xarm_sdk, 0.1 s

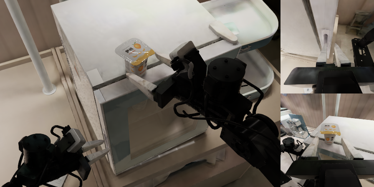R 351 -229 494, 92 38 -15, 38 -93 0, 73. L 327 -93 257, 17 -92 -36, -98 -18 0, 26. Camera -7 -48 956, 52 -25 -82, -42 -91 1
right.set_servo_cartesian([350.9, -228.7, 494.0, -178.2, -81.6, 20.5])
right.set_gripper_position(631)
left.set_servo_cartesian([327.0, -92.6, 257.3, -179.5, -68.8, -80.1])
left.set_gripper_position(223)

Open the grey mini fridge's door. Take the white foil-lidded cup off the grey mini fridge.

right.set_servo_cartesian([360.6, -225.2, 491.9, -177.6, -81.9, 19.8])
right.set_gripper_position(627)
left.set_servo_cartesian([327.2, -97.0, 258.2, -178.9, -68.9, -80.4])
left.set_gripper_position(212)
